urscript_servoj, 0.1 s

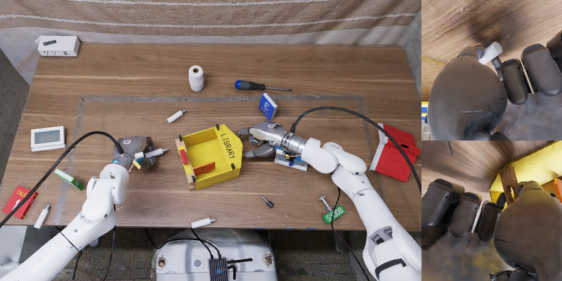R joints -29 -37 -39 -60 -22 42 14, 546 -75 44, -20 67 -71, -96 -28 0, 20, tips -34 -151 231, -31 -177 231, -14 -149 134, 6 -152 126, 27 -156 120. L joints 49 56 37 -115 31 35 -16, 536 216 28, 9 -25 -96, 94 35 0, 15, tips -37 154 229, -39 177 229, -9 137 133, 10 139 129, 36 142 125. Camera 108 25 1037, 43 -1 -90, -1 -100 0
servoj([-0.5055, -0.6523, -0.6766, -1.0404, -0.3907, 0.7372, 0.2434]) # right
rq_move(202) # right
set_thumb([-0.034, -0.151, 0.231]) # right
set_index([-0.031, -0.177, 0.231]) # right
set_middle([-0.014, -0.149, 0.134]) # right
set_ring([0.006, -0.152, 0.126]) # right
set_little([0.027, -0.156, 0.120]) # right
servoj([0.8516, 0.9738, 0.6511, -2.0109, 0.5365, 0.6188, -0.2843]) # left
rq_move(213) # left
set_thumb([-0.037, 0.154, 0.229]) # left
set_index([-0.039, 0.177, 0.229]) # left
set_middle([-0.009, 0.137, 0.133]) # left
set_ring([0.010, 0.139, 0.129]) # left
set_little([0.036, 0.142, 0.125]) # left

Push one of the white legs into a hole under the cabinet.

rq_move(255) # right
set_index([-0.030, -0.176, 0.231]) # right
servoj([0.8399, 0.9607, 0.6746, -2.0046, 0.5530, 0.6045, -0.2851]) # left
rq_move(255) # left
set_middle([-0.009, 0.137, 0.132]) # left
